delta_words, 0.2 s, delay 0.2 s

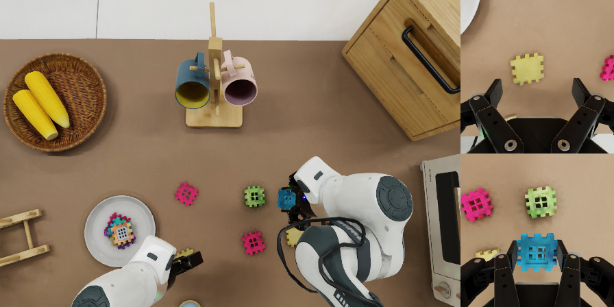R 148 822 5, -31 95 0, 5 2 100, 52. L -115 837 -149, 26 96 4, 90 -26 34, 87. Camera 911, 1 99 15, 100 -1 0

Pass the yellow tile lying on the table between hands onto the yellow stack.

R right 14 down 44 away 8 cw 3 tipright 14 close 10 L right 4 down 36 near 4 tipnear 2 ccw 3 tipleft 14 open 1
